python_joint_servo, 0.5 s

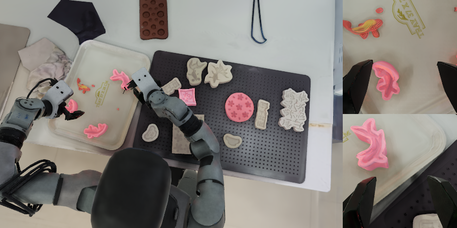R joints -77 -6 33 14 56 66 -17, 344 113 59, 51 55 -66, 74 -67 0, 55. L joints -38 123 -55 -4 -78 16 -44, 224 317 66, 39 -29 -88, -57 -82 2, 73. Camera 107 -36 774, 21 4 -98, 21 -98 0
right.servo_j([-1.346, -0.107, 0.570, 0.238, 0.982, 1.155, -0.298])
right.gripper.move(0.055)
left.servo_j([-0.667, 2.149, -0.963, -0.067, -1.366, 0.285, -0.776])
left.gripper.move(0.073)

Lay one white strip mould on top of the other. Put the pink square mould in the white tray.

right.servo_j([-1.221, -0.272, 0.362, -0.034, 1.197, 1.431, -0.464])
right.gripper.move(0.054)
left.servo_j([-0.844, 2.023, -0.823, -0.242, -1.294, 0.598, -0.687])
left.gripper.move(0.075)
